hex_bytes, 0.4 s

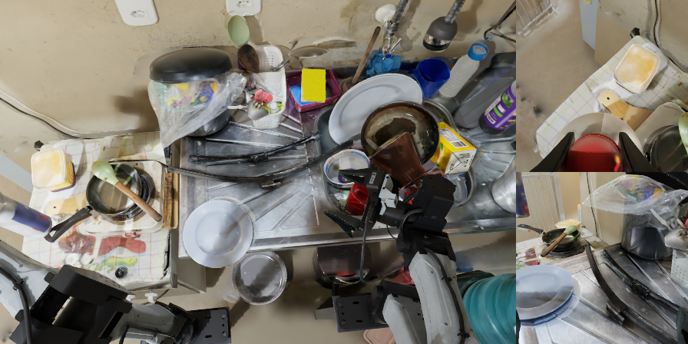R 160 693 249, -91 11 41, 41 2 91, 97. L -575 604 222, -50 75 44, 64 -2 77, 27. Camera 884, -1 92 40, 100 1 0

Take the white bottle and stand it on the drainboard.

8008008008008008000127559E46AA6E582B900FFF
